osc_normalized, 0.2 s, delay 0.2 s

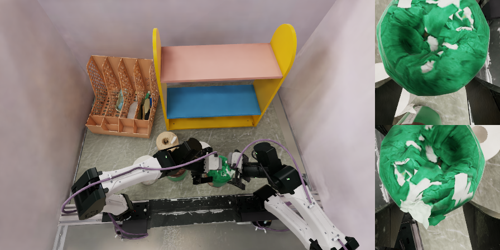R 110 -158 168, 24 77 -59, 97 -25 6, 81. L 125 -74 163, -6 -81 -58, -99 11 -6, 83. Camera -122 30 988, 50 -3 -87, -6 -100 0

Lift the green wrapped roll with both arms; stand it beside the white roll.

[0.082, -0.085, -0.002, 0.001, -0.001, -0.054, -0.78, 0.094, -0.095, -0.002, 0.003, 0.007, -0.050, -0.83]
